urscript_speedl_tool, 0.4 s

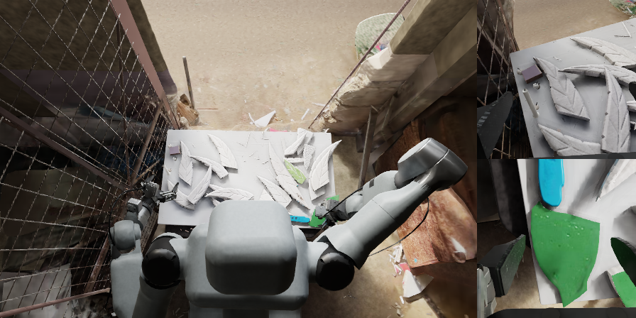R 338 1339 170, -20 98 3, 14 0 99, 79. L -301 1172 301, 26 58 77, 95 -2 -31, 100. Camera 1389, -1 95 31, 100 1 0

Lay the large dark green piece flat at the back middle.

speedl(in_tool([-0.001, 0.001, 0.000, 0.00, 0.00, 0.00]), a=5) # right
rq_move(53) # right
speedl(in_tool([0.000, 0.000, 0.000, 0.00, 0.00, 0.00]), a=5) # left
rq_move(0) # left
